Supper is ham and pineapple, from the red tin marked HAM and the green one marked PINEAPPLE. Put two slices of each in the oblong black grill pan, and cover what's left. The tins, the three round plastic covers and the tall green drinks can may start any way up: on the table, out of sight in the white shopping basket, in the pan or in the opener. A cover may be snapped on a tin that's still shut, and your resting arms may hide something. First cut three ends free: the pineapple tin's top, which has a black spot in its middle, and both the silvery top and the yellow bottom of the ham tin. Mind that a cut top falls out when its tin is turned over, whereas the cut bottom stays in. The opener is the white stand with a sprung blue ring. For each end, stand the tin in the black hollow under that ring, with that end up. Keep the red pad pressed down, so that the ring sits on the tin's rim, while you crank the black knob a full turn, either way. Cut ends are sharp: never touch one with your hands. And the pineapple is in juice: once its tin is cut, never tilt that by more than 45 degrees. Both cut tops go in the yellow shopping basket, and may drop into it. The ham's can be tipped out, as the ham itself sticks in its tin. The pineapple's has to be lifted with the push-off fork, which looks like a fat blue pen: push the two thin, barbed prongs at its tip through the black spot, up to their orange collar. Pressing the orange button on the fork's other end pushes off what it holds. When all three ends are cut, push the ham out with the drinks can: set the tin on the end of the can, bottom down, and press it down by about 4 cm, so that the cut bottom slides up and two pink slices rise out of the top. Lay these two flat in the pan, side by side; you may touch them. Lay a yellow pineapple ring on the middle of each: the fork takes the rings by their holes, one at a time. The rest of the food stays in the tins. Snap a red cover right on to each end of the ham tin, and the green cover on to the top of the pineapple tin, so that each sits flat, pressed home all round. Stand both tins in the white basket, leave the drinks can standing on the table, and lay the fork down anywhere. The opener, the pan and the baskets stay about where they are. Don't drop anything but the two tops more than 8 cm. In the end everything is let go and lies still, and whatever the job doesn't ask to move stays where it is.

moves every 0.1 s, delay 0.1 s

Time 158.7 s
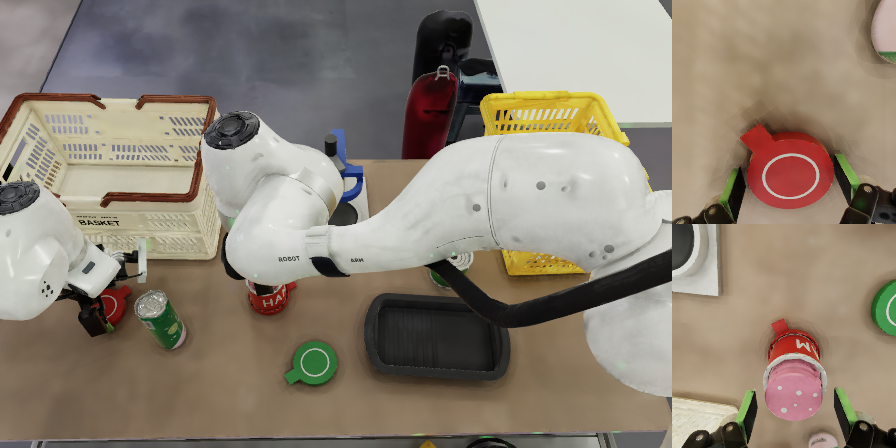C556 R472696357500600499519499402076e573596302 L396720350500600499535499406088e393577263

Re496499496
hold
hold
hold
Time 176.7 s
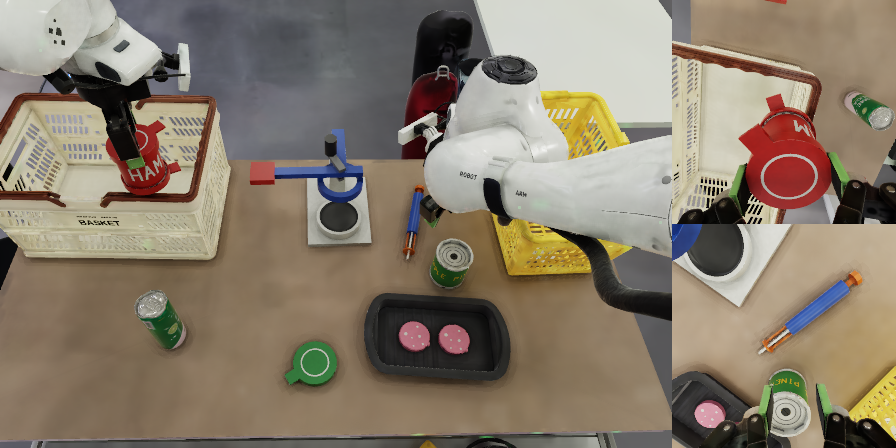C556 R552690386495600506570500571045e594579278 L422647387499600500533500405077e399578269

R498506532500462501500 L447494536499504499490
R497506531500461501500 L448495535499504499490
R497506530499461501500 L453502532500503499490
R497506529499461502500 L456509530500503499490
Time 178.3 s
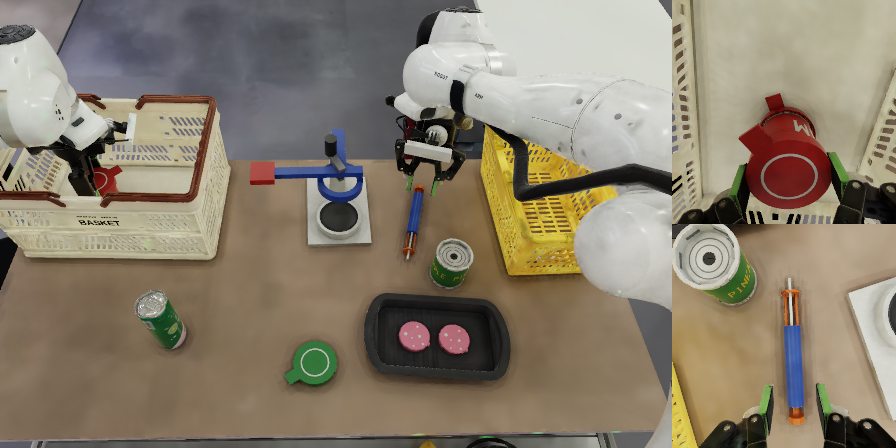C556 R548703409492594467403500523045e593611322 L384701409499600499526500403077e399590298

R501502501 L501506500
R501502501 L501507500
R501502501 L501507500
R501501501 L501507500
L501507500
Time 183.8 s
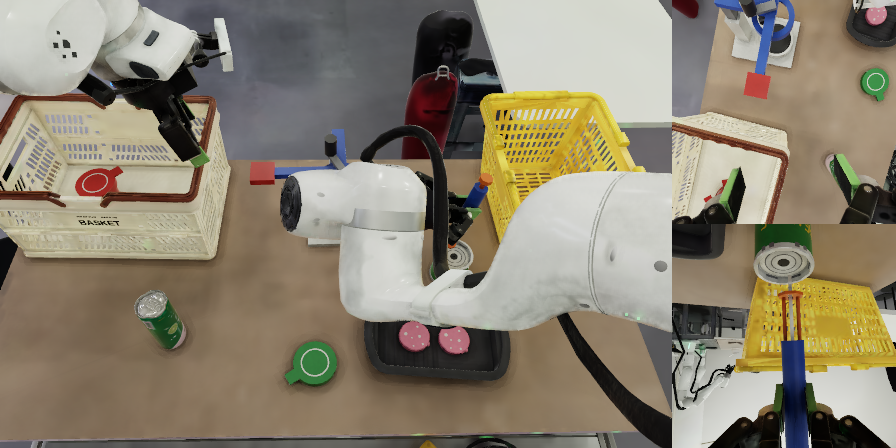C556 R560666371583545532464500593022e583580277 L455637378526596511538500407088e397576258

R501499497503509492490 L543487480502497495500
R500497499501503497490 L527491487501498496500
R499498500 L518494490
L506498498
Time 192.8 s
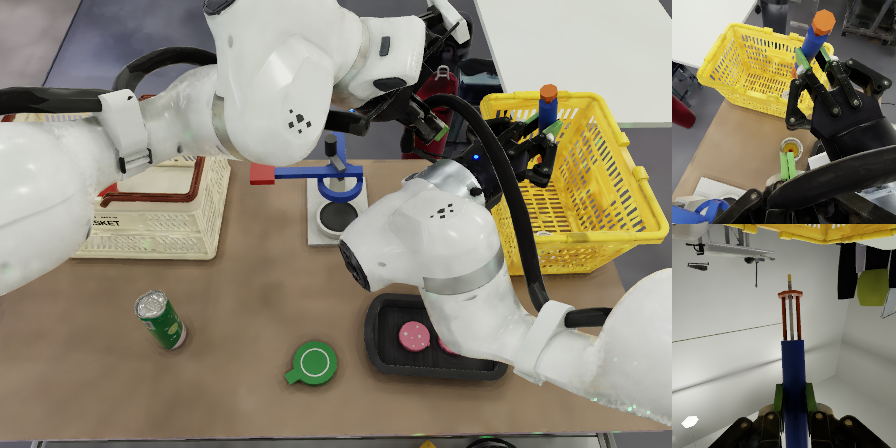C556 R576621376576499565436511576022e592576247 L536622371566572521541489410000e413580270

R479544493491486516490 L438517496500502509500
R482553494492488513490 L437518496500501509500
R485564495493490511490 L438518496499501509500
R487566496494491509490 L438518496499501509500
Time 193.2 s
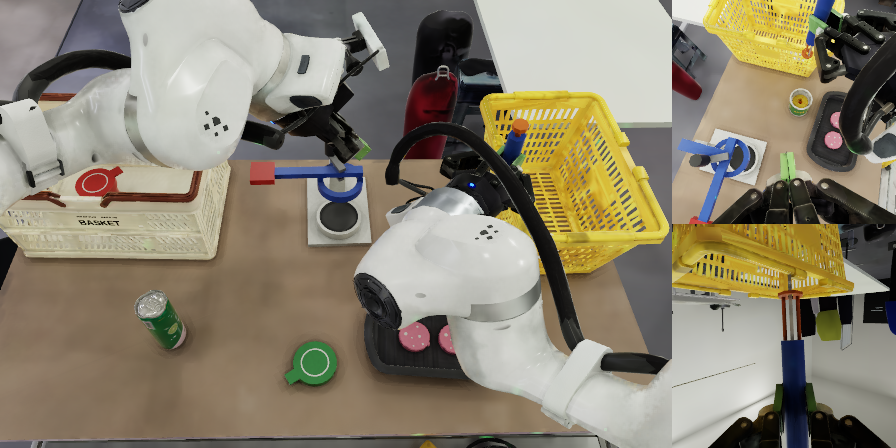C556 R567639373560523577421504561022e597577238 L509630369556580519541493409000e403577259

R489559498495493507490 L439517496499501510500
R490552499496493507490 L438517497500500510500
R493534500497495505490 L447515496500500508500
R496521500498497503490 L454513497500501506500
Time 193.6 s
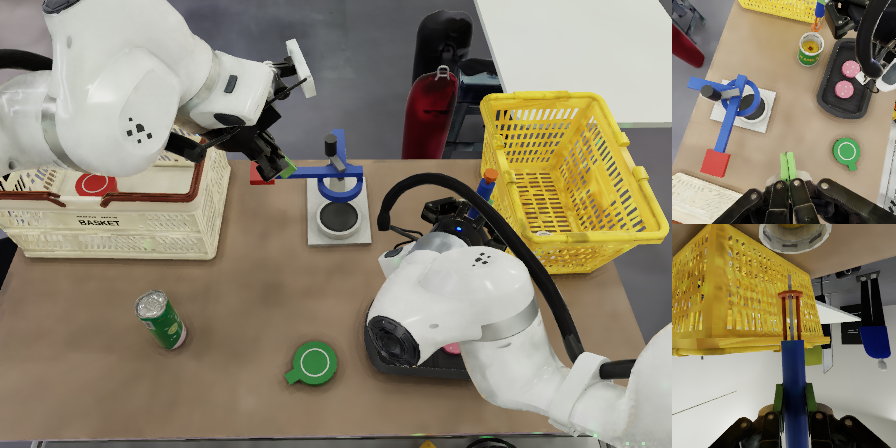C556 R562662372549534580414501552022e596576243 L484638366544588518542498409000e396576251

R498508500 L470509498500501504500
R498505501 L481505499500500503500
L493501499
L497500500
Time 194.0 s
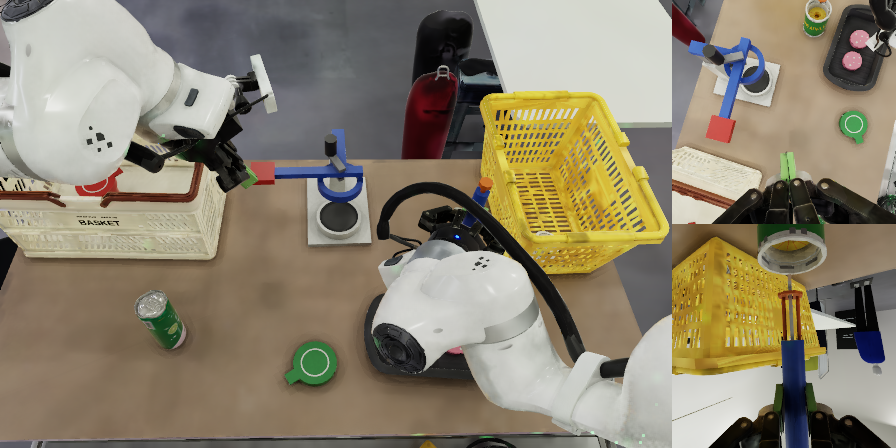C556 R561666371547536581413500550022e596576244 L472641365538591517541500409000e393576246

hold
hold
hold
hold
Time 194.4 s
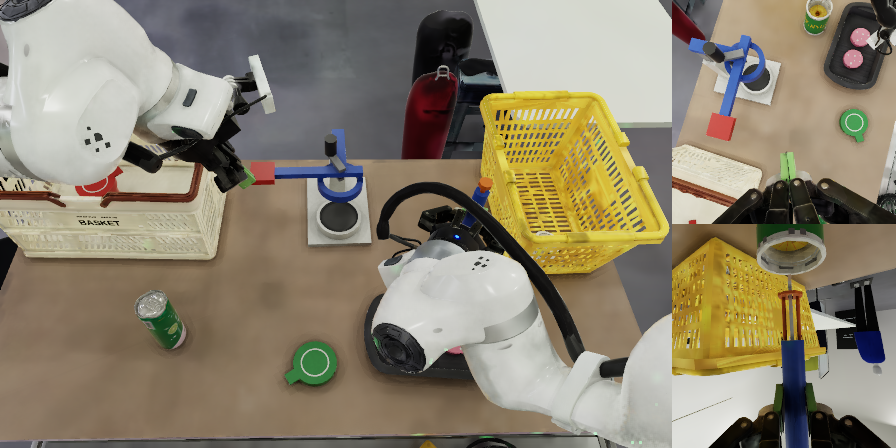C556 R561666371547536581414500550022e596576244 L471641365538591517541500409000e393576246

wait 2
R500504500
R500508500
R500516501
R500521501
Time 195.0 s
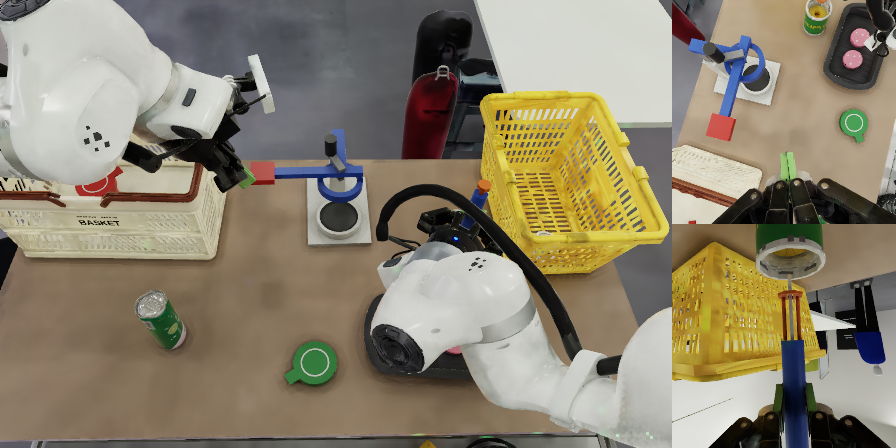C556 R561668372547536581414500550022e595576247 L472641365539591517541500409000e393576246

R500521501
R499517500
R499512500
R500512500
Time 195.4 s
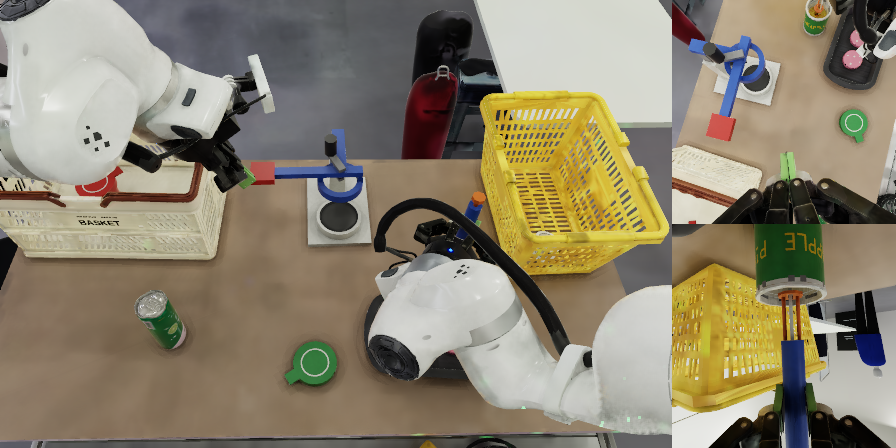C556 R561676372547536581414500550022e592575253 L472641365539591517541500409000e393576246

R500511501
R500511500
R499508499
R500505500
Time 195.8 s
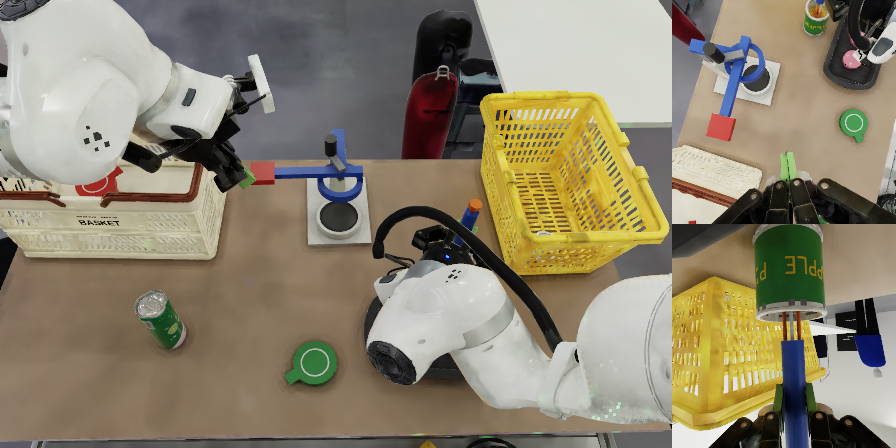C556 R561680372547536581414500550022e591576257 L472641365539591517541500409000e393576246

R500505499
R500505499
R500505499
R500505499
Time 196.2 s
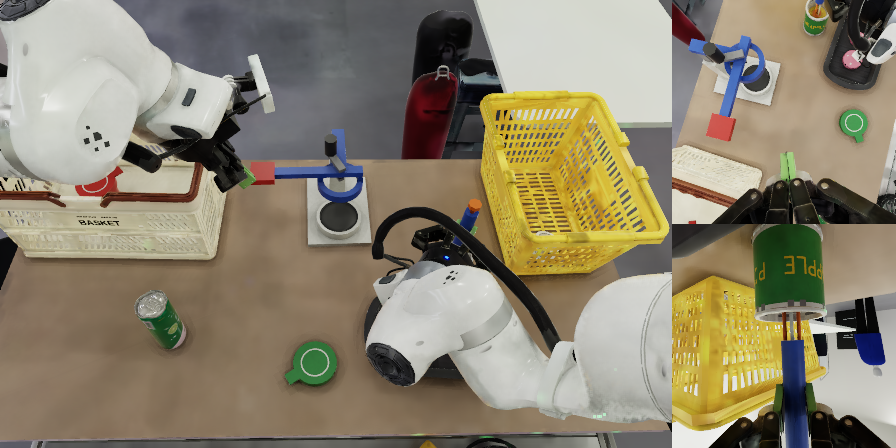C556 R561680372547535581414500550022e591576257 L472641365539591517541500409000e393576246

R500505499
R500505499
R500505499
R500505499
R500503499
R500501499
R500495499 L507501497499500501500
R500489499 L513502494499500502500
R501478498 L528503487498499505500
R501474498 L537503484498497507500
R499471495 L550501478497497509500
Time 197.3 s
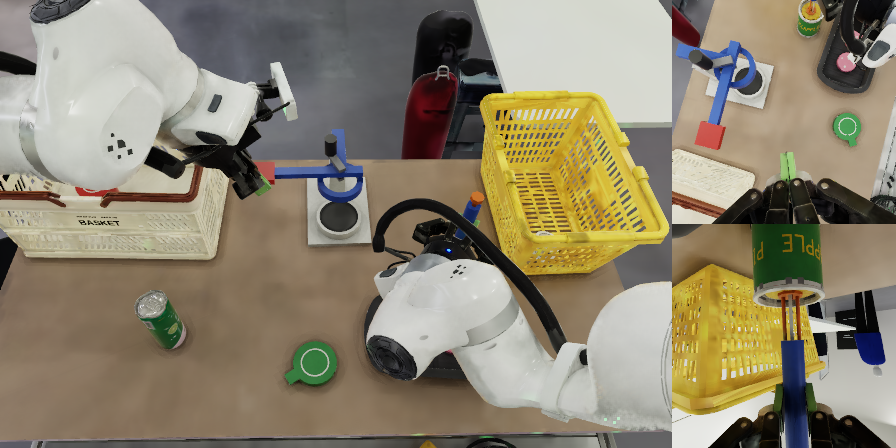C556 R561674373547535581414500550022e592575252 L480642361535592515542499409000e396576249

R498471493 L555501476496497511500
R490474481 L557501475495497511500
R484479471500499500490 L558500476495497511500
R475493455 L556500477496497510500
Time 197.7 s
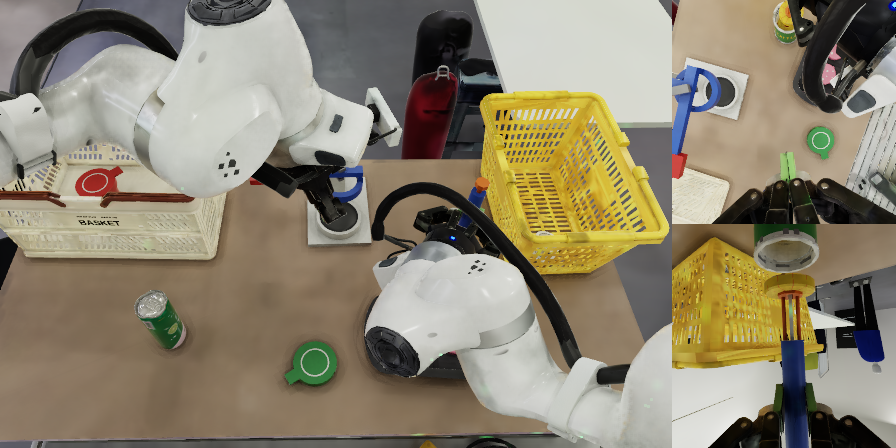C556 R558663368546536581413500550022e596576242 L504643351522597510545499411000e406577258

R472502448500499499490 L557499476496496511500
R469517447 L555504477496496510500
R471525450500499500490 L552509479496497510500
R477531458 L542516484497498507500
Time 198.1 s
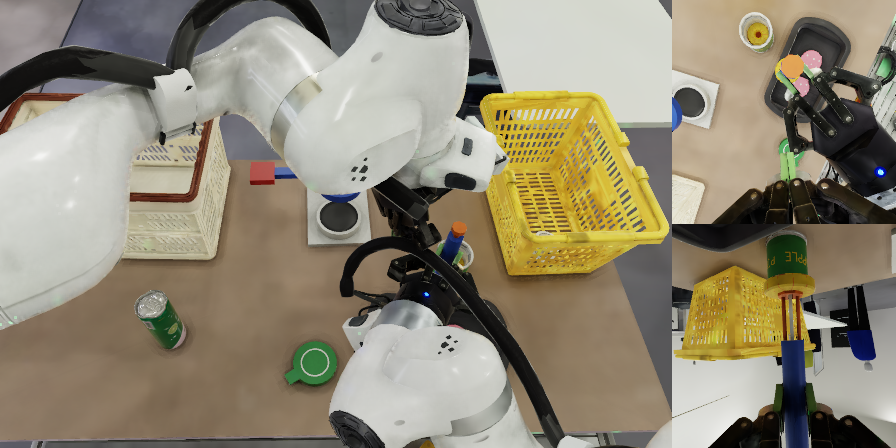C556 R546666347545535582412500548022e598577235 L528645341508600504548499412000e421583273

R481530465 L533519487497498506500
R488520479 L518517494498498504500
R491513487 L510513498
R497503495 L503505501
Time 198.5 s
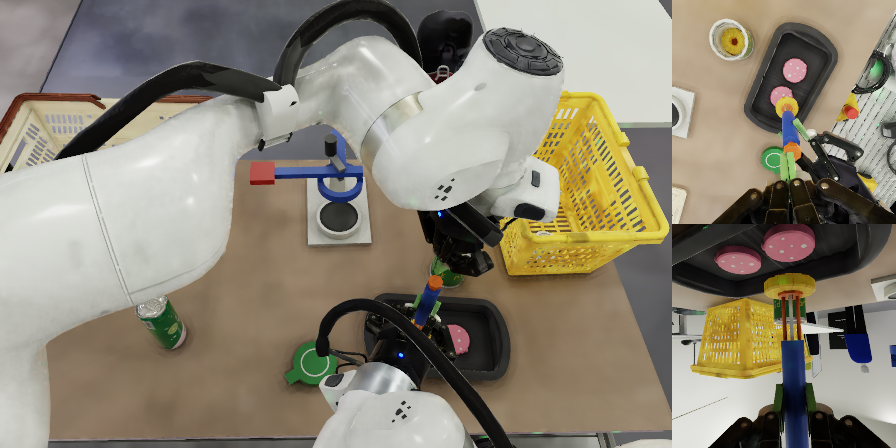C556 R539677334544535582412500547022e594577240 L540653336500600499550499413000e433591282

R499501497 L500500501
hold
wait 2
R502503502
R503505504
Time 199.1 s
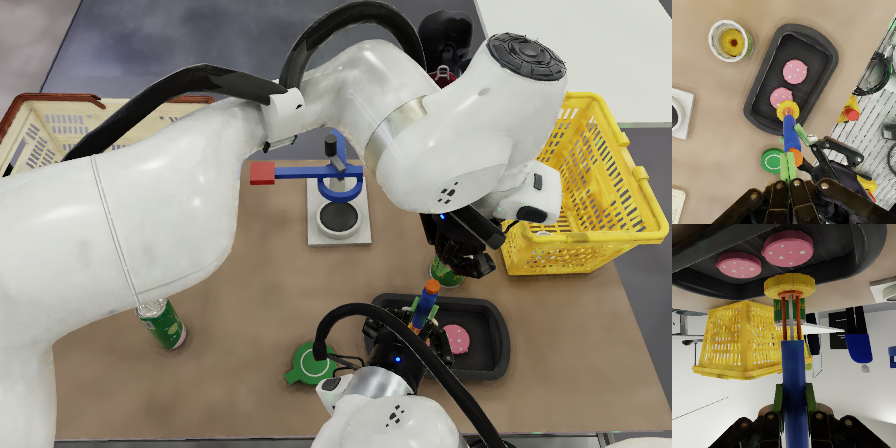C556 R539677334544535582412500547022e592576241 L540653336500600499550499414000e434591282

R505511509501499500490 L499505500
R506515512 L499509500
R506514510 L499518501
R503509507 L499523502
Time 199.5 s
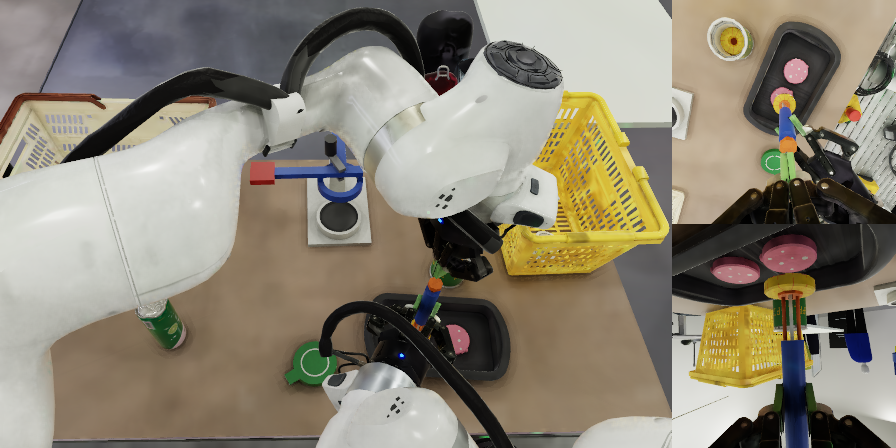C556 R541682337544534583412500547022e591576244 L540656336500600499550500414000e433591282

R500502503 L499525502
L499522501
L500517501
L500516501
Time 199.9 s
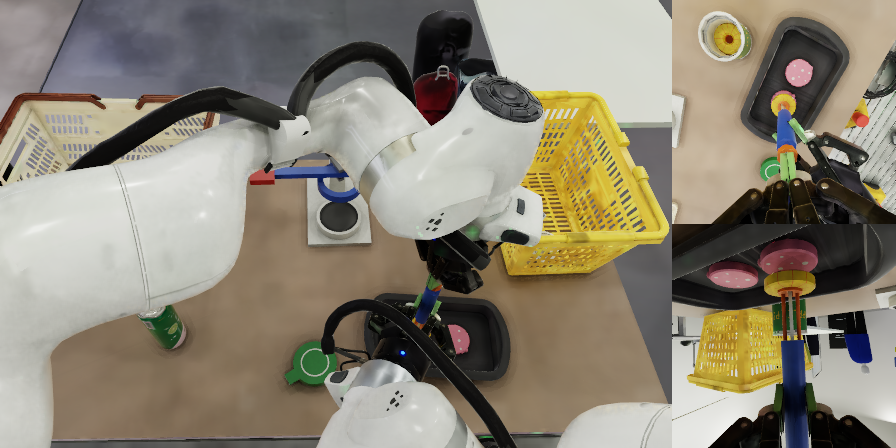C556 R541683338544535583412500547022e589576247 L540665336500600499551499414000e433591282

L500512501
L500509501
R500498500 L500508500
L500507500
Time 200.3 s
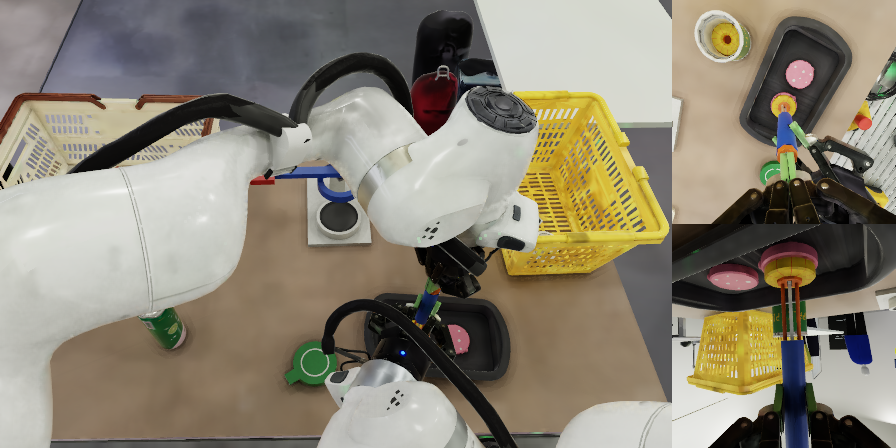C556 R541684338544535583412500547022e589576247 L540668337501600500550500414000e433591282

R500498500 L500507500
L500507500
L500507500
L500507500
L500507500
L500507500
R499498500 L499504500
R499498500 L499500500
L499491500
R500502500 L500483501
R501503499 L501471500
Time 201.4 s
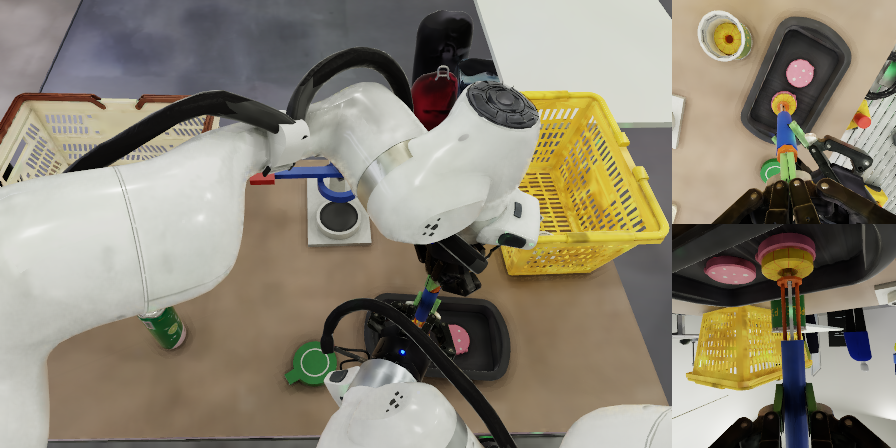C556 R541682338544533583412499547022e590576246 L539665337500600500551500414000e433591282

R501503499 L501464499
R501496500 L499459501500499501500
R502491501 L498457503500497500500
R506483507 L493455509500493500500
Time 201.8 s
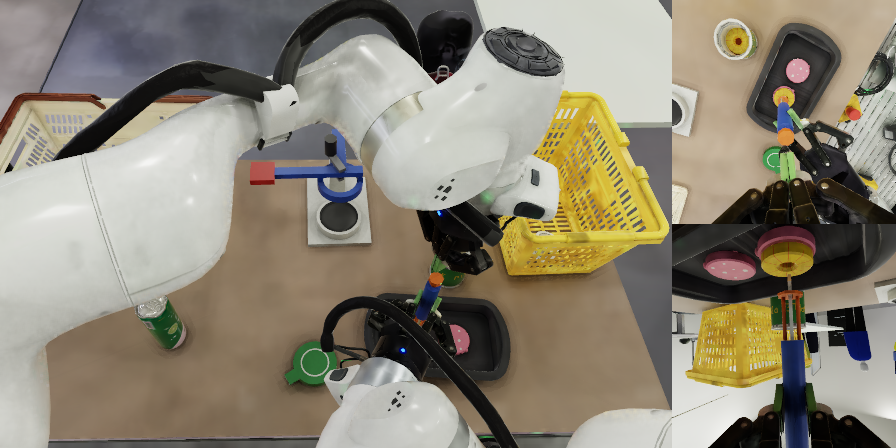C556 R541680339544533583412499547022e591576244 L539649337500600500552500414000e433591282

R510479512 L489454513500491500500
R519475525499501500490 L478460520501493498500
R524474533 L471467523502495496500
R530482544499502500490 L457481526504499493500
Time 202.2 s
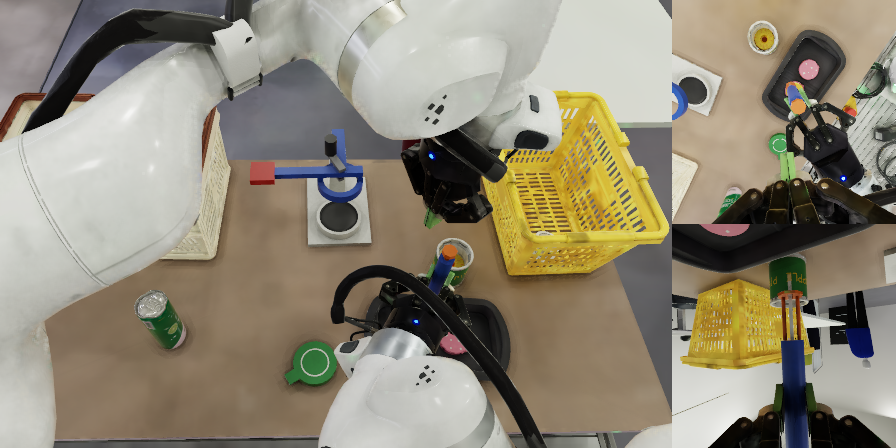C556 R546668346545533583412500548022e596577237 L532631344502600503561501421000e431590281

R531489548 L451489527505503491500
R528500545 L448504521504504492500
R523506540498500501490 L450513515503504494500
R515511526 L455527504501504498500
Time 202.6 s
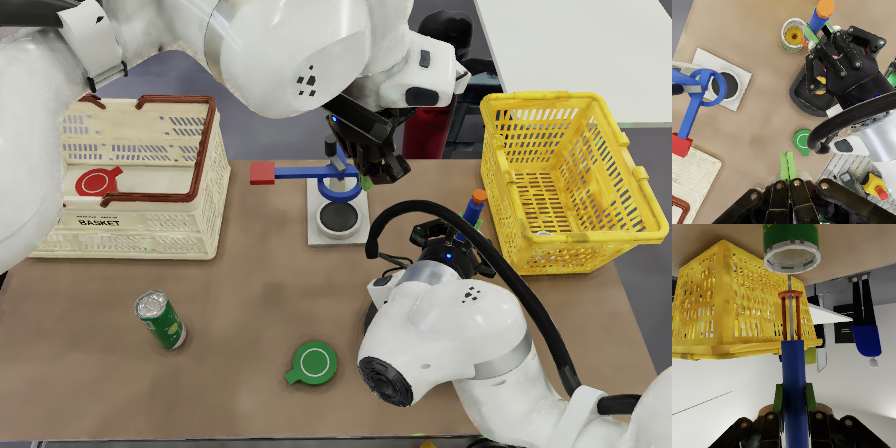C556 R558663365547533582413500550022e596577238 L511627353512599509559500419000e414580270

R509510517 L455536497499504501500
R502507506 L457544491497504504500
R501505502 L458546491497503504500
R499505500 L458547488497503505500
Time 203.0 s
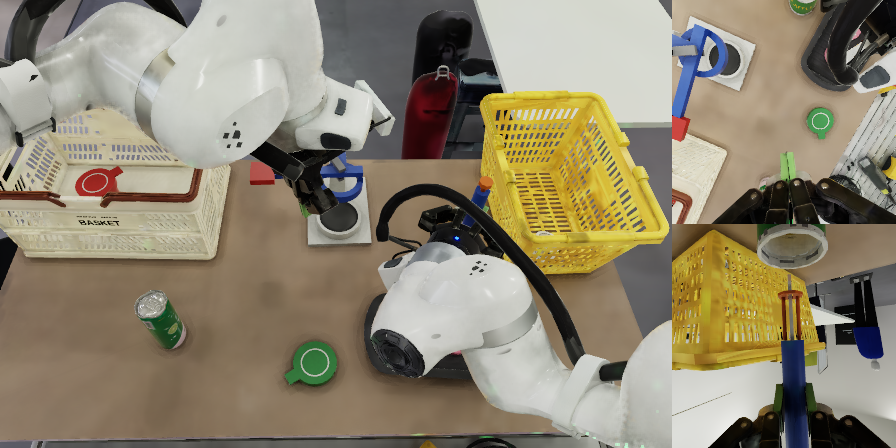C556 R561665371547533582413500550022e595576243 L492643351509599506554500416000e405577259

R500505500 L458546488497503505500
R500505500 L464539490497502504500
R500505500 L469534494498502503500
R500504500 L480521496
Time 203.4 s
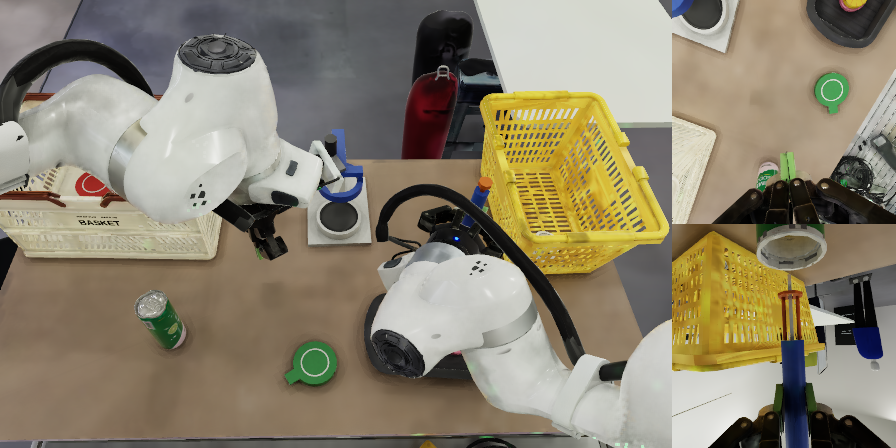C556 R561665371547534582413500550022e595576243 L475661346502600501552500414000e400576253

R500502500 L487513497500501502500
L496503499
hold
hold
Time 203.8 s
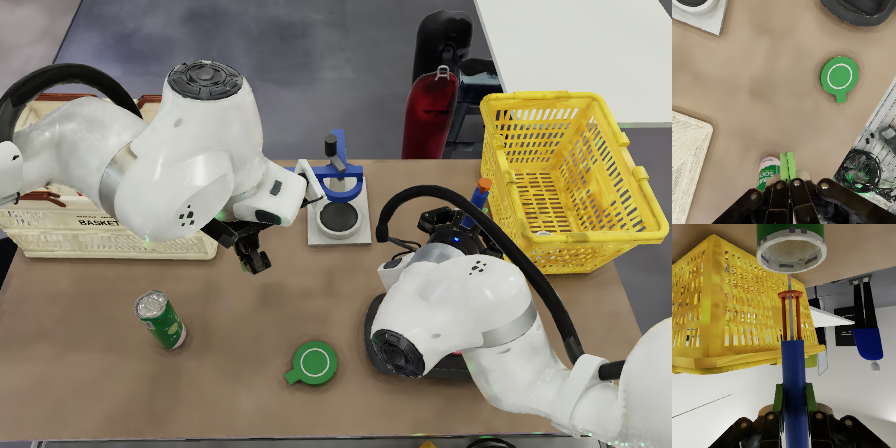C556 R561666371547534582413500550022e595576244 L471666345500600500550500414000e399576251

hold
R500504501
R500507501
R500515502500501500490
R499520502
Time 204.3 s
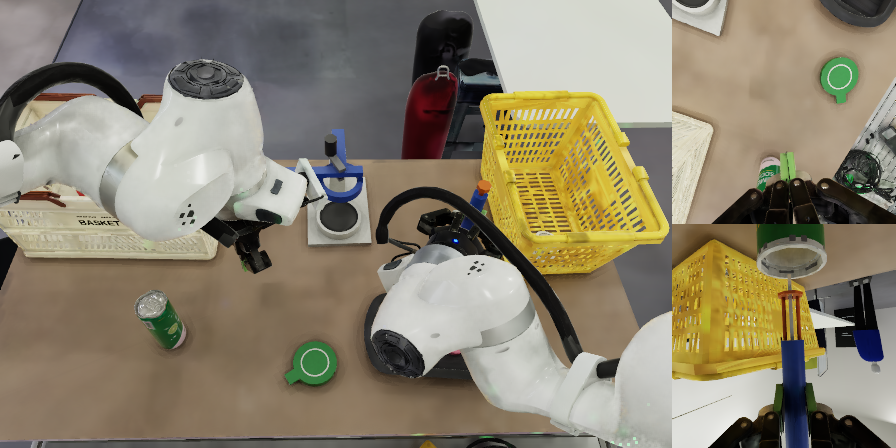C556 R561668371547535581413500550022e594576246 L471666345500600500550500414000e399576251

R498522502
R499520502
R500515501
R499513501
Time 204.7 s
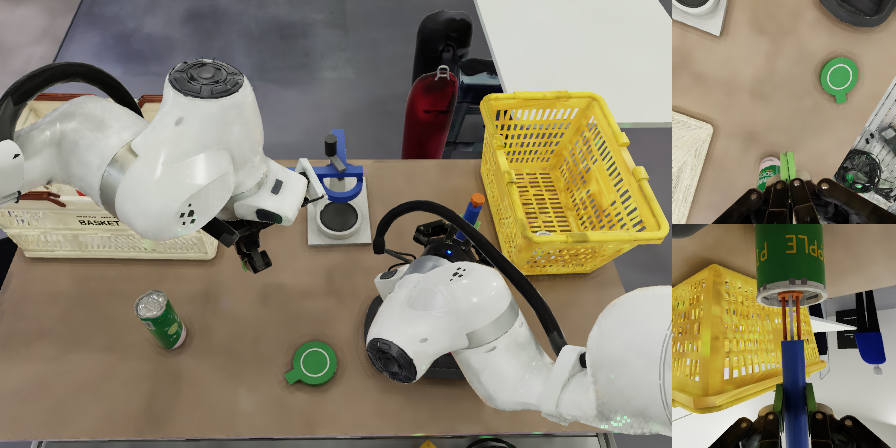C556 R561677372547535581414500550022e591575253 L471666345500600500550500414000e399576251

R499511500
R499510501
R500509501
R499509500
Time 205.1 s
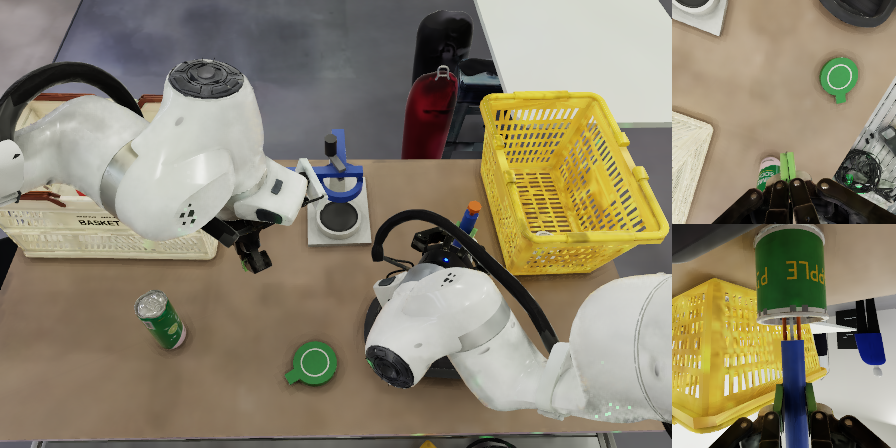C556 R561682372547535581414500550022e590576258 L471666345500600500550500414000e399576251

R499506500
R499505500
R500504500
R500504500
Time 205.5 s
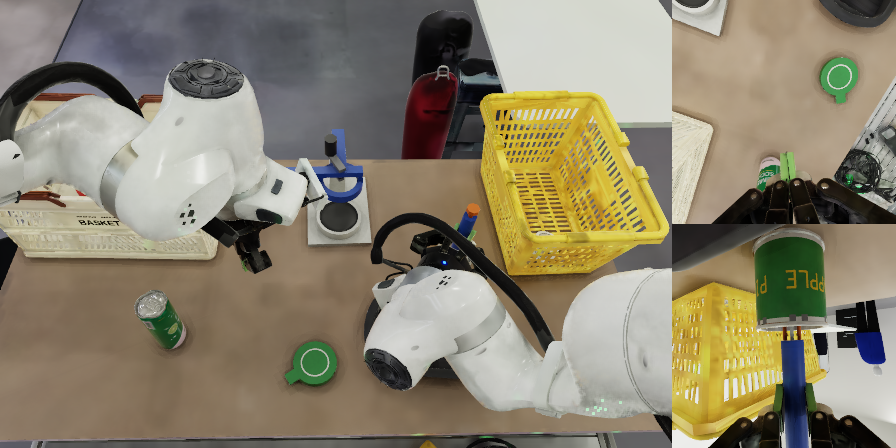C556 R561683372548534581414500550022e589576260 L471666345500600500550500414000e399576251

R500504499
R500504499
R500504499
R500504499
R500504499
R500504499
R500502499
R500500499
R500494499 L506496499
R500487499 L512491498500500499500
R500476499 L527480496501500498500
R500471499 L536473495501501497500
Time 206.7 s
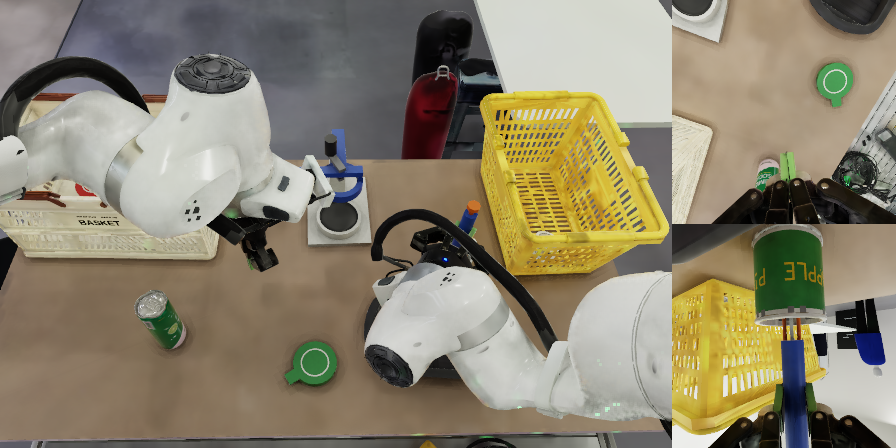C556 R561680372547535581414500550022e590576257 L475663344501600501550500414000e400576252

R500468497 L548465493502501497500
R500466496 L552463493502501496500
R498468485500503500490 L557467492502501495500
R497473474499505500490 L558473492502501495500
